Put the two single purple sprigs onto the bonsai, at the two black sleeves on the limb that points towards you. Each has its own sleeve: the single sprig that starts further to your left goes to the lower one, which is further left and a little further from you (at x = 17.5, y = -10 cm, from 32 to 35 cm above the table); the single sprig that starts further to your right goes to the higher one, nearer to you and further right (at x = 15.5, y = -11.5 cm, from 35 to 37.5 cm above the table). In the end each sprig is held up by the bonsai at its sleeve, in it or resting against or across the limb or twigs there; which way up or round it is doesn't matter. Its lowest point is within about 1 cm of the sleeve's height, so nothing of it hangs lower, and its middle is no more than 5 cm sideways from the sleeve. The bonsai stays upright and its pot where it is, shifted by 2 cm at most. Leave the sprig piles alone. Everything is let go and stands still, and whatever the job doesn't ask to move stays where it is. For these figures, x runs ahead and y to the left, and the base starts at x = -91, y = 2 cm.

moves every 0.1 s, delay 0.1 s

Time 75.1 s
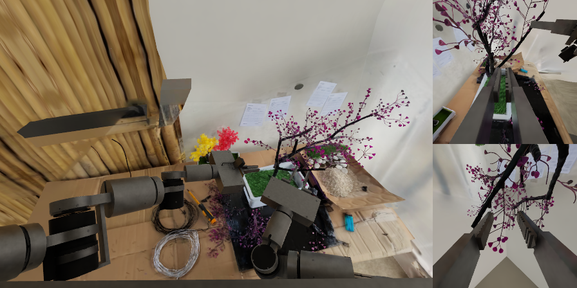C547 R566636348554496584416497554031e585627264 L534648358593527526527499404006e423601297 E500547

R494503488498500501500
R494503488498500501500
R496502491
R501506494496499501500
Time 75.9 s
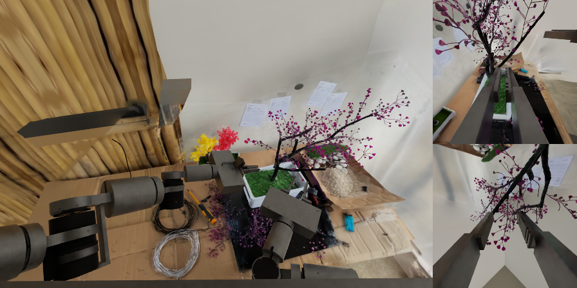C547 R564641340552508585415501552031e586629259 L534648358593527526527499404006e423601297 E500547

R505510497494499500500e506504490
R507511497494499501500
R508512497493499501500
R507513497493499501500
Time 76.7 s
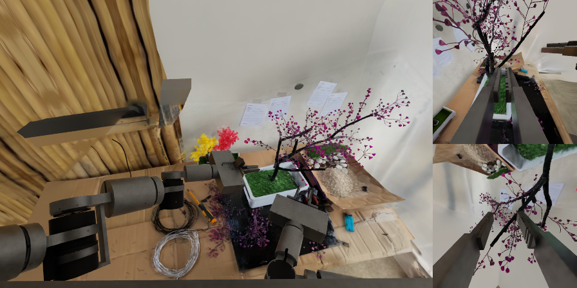C547 R569650338549524584413509549031e593632254 L534648358593527526527499404006e423601297 E500547

R507513497493499501500
R508512497493499500500
R508512497493499501500
R505508498496500501500
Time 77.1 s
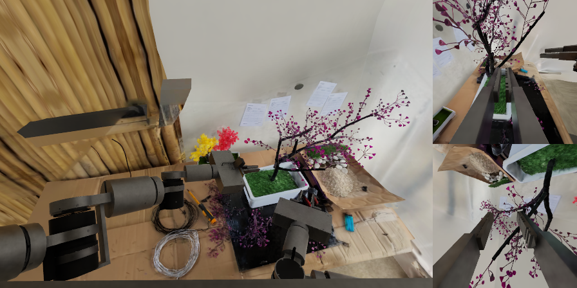C547 R572655337548533581412514546031e596632253 L534648358593527526527499404006e423601297 E500547

R505508497496500500500
R506511496494499500500
R507513497493499501500
R507513497493499501500
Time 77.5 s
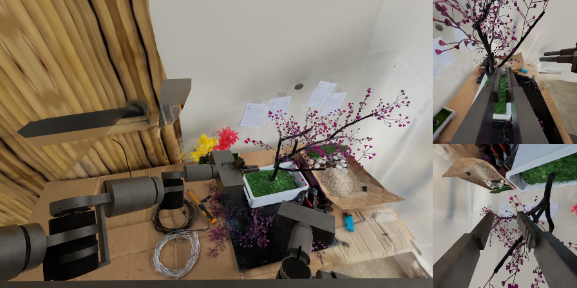C547 R575659335547540579412517544031e599633251 L534648358593527526527499404006e423601297 E500547

R507512496493499501500
R505508497495499501500
R505508498496499501500
R506511497494499500500e503502493
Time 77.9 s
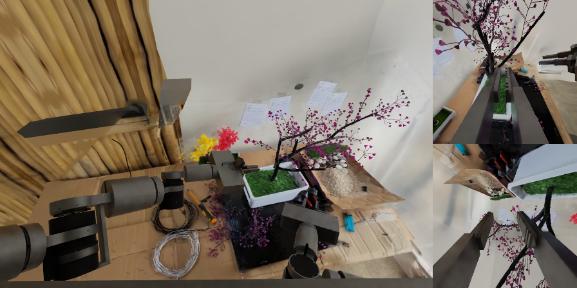C547 R577663334545548576411519541031e602633250 L534648358593527526527499404006e423601297 E500547

R507512496493499500500e503502493
R507512496493499501500
R507513497493499501500
R505509498496500501500
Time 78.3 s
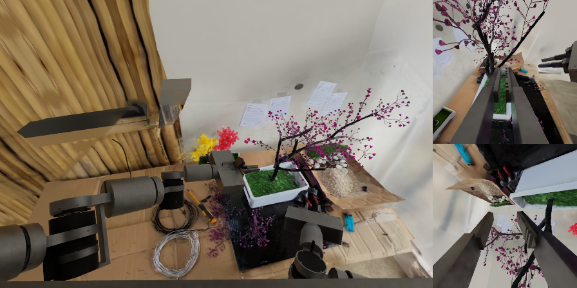C547 R580669333543556571410523537031e604633248 L534648358593527526527499404006e423601297 E500547

R505508498496500501500
R506511497493499500500
R506510497494499500500
R502504498491490491500
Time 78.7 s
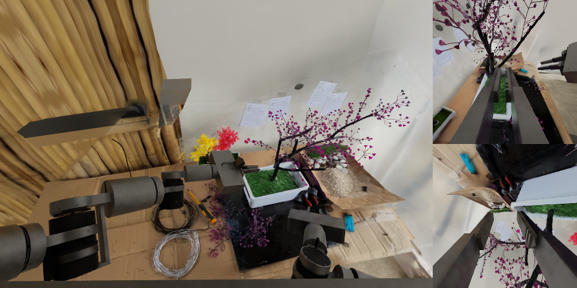C547 R583673331542562566409525534031e606633249 L534648358593527526527499404006e423601297 E500547

R500501499487481481500
R501501500483474473500
R501500501479469467500
R501500501479468467500e507496514
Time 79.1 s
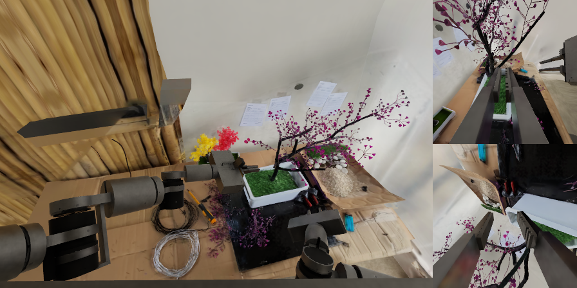C547 R583674331541563566420559494031e609632253 L534648358593527526527499404006e423601297 E500547

R501500501479468467500e507496512
R500500500479468467500
R500500500479468467500
R501500501479468466500
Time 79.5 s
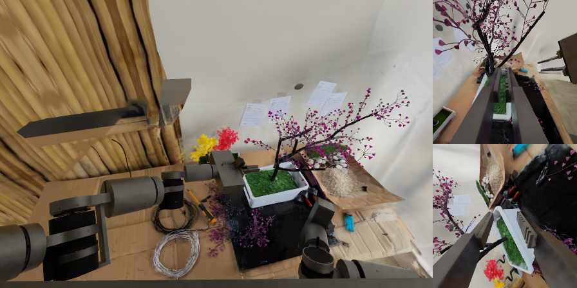C547 R583673331541563566476577441031e612629260 L534648358593527526527499404006e423601297 E500547

R501500501479468466500
R501500500482474472500e503496510
R501500501486479478500e501498506
R502505500490487490500
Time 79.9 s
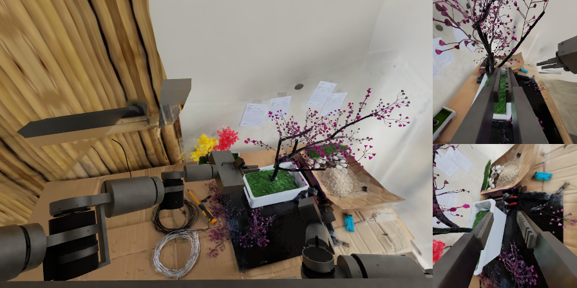C547 R583673331541563566541552425031e615626267 L534648358593527526527499404006e423601297 E500547

R505509500493494499500
R507511500493494501500
R508512500492493501500
R508512500491493501500
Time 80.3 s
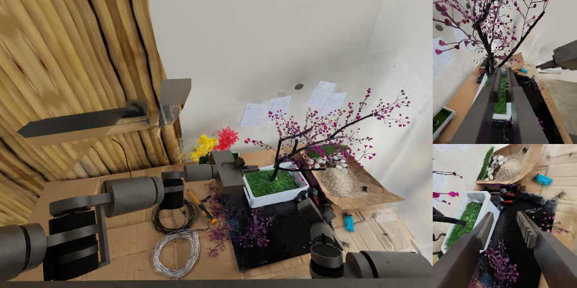C547 R585677331535569563553541426031e620624268 L534648358593527526527499404006e423601297 E500547

R505508500494496501500
R505508500495496501500
R506511500493494501500
R508512500492493501500
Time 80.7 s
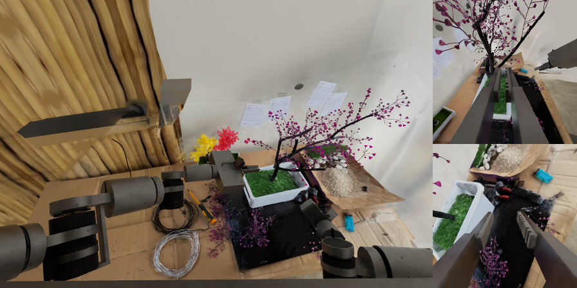C547 R587682331529576558559533426031e627622268 L534648358593527526527499404006e423601297 E500547

R506508500494495501500
R506509499494496501500
R507512499492494501500
R508512500492494501500
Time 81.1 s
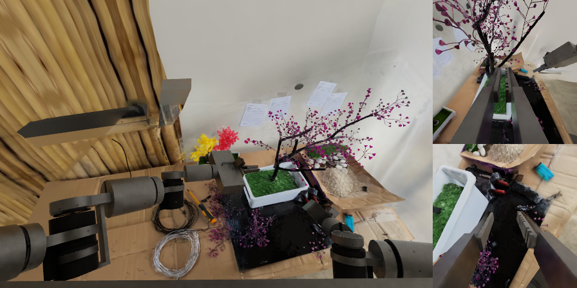C547 R590686331523583552565526429031e632619269 L534648358593527526527499404006e423601297 E500547

R505508500495496501500e507498498
R505508500494495501500
R507511499492494501500
R508512500492494501500
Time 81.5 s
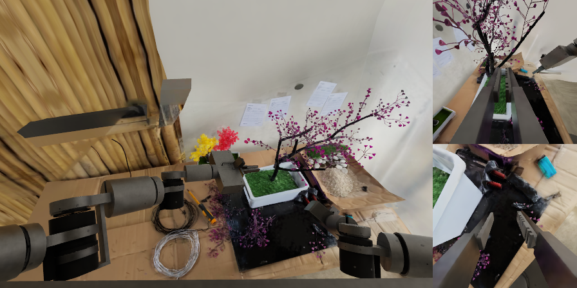C547 R592690330517588544571520433031e636616269 L534648358593527526527499404006e423601297 E500547

R505509500494496501500
R505508500494496501500
R507511499492494501500
R508512499492494501500
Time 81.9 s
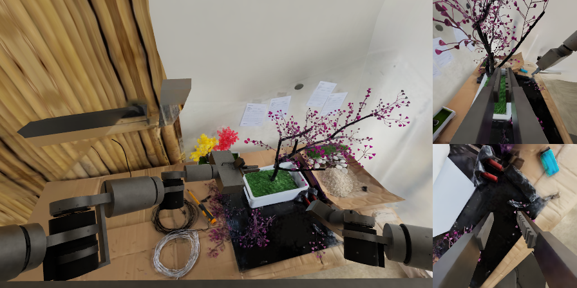C547 R595694330513592536577514437031e639613271 L534648358593527526527499404006e423601297 E500547

R505508500495495501500
R505508500494496501500
R506511500492494501500
R506511500492493501500
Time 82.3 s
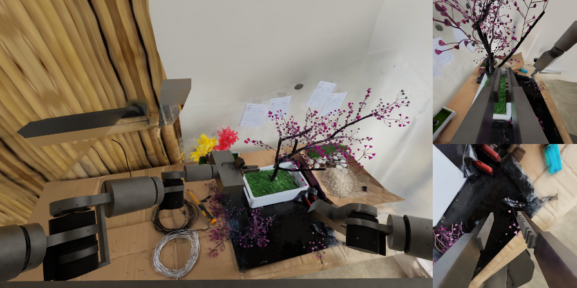C547 R598699330509596527582508443031e641611273 L534648358593527526527499404006e423601297 E500547

R505508500494496501500
R505508500494496501500
R506511499493494501500
R506511500492494502500
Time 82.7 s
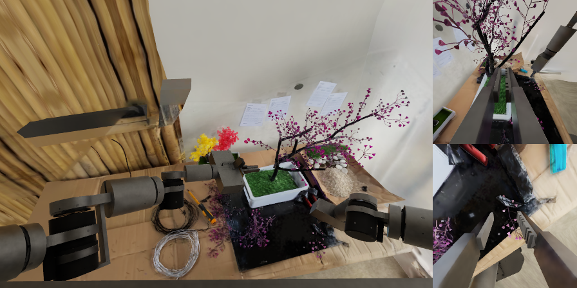C547 R601703330506598517586503450031e641608277 L534648358593527526527499404006e423601297 E500547

R505508500494496501500
R502509500497498501500e494504502
R500512500497497501500
R500511500497497501500
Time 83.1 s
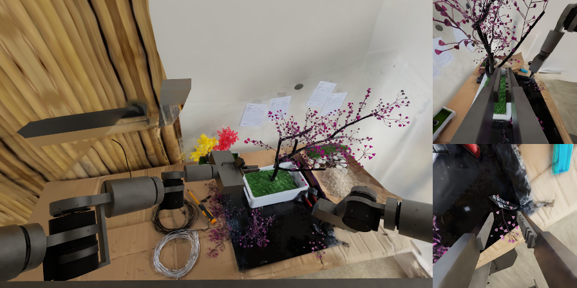C547 R604707330505599509589500455031e639608279 L534648358593527526527499404006e423601297 E500547

R500510500497497501500
R500509500497498501500
R500508499498498501500
R500507499499498501500
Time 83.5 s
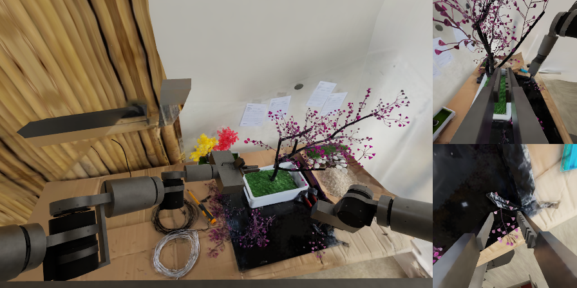C547 R604711330503600505591500459031e636608280 L534648358593527526527499404006e423601297 E500547

R500507500498498501500
R500506500
R500503500
R500503500499499500500
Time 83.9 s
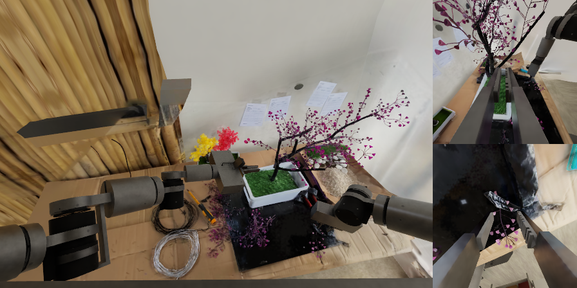C547 R604714330502600503592500461031e635609281 L534648358593527526527499404006e423601297 E500547

R499505500
R499505501
R500504500499499501500
R499504500
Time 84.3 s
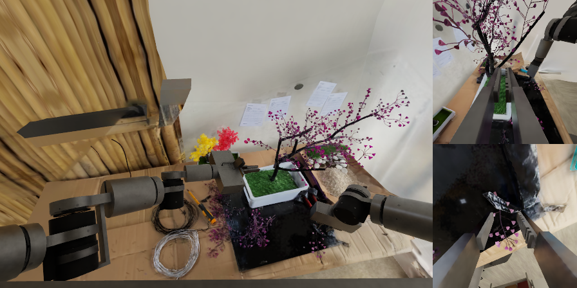C547 R604715330502600502593499462031e633609282 L534648358593527526527499404006e423601297 E500547

R499504500
R499503500
R500503500500499500500
R500503500
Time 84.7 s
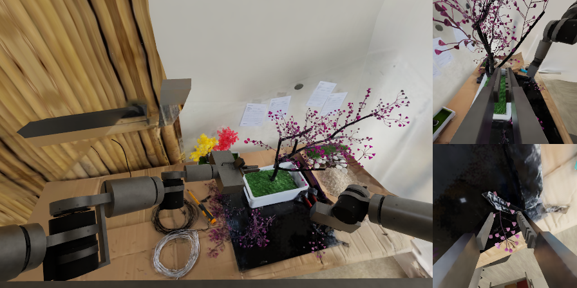C547 R604717330501600502593500463031e633610282 L534648358593527526527499404006e423601297 E500547

R499503500499499501500
R499502500
R500502500
R500503500
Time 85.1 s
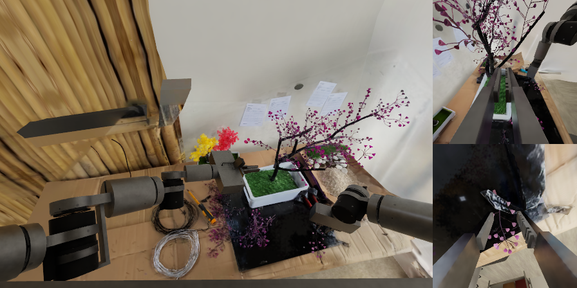C547 R604718330500600501593500464031e632610282 L534648358593527526527499404006e423601297 E500547

R499503500
R499503500500499500500
R500503500
R500503500499499500500
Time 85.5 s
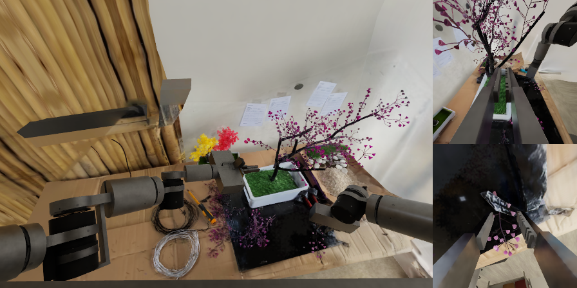C547 R604719330500600501594500465031e631610282 L534648358593527526527499404006e423601297 E500547

hold
hold
hold
hold
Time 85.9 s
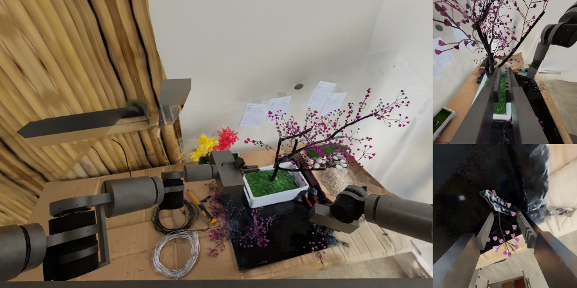C547 R604719330500600500594500465031e630610283 L534648358593527526527499404006e423601297 E500547

hold
R499501499500500501487
R498501499500500501487
R498501499
R499501499
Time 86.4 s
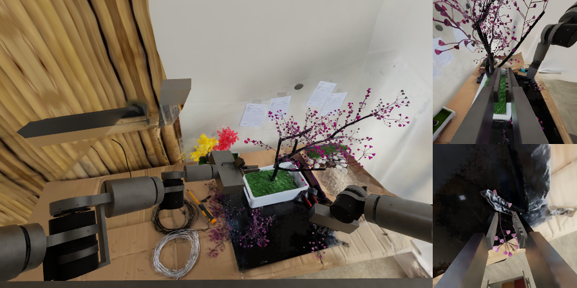C547 R604720330500600500594500465019e630610283 L534648358593527526527499404006e423601297 E500547

R499502499
R498502499
R498502499
R498502498
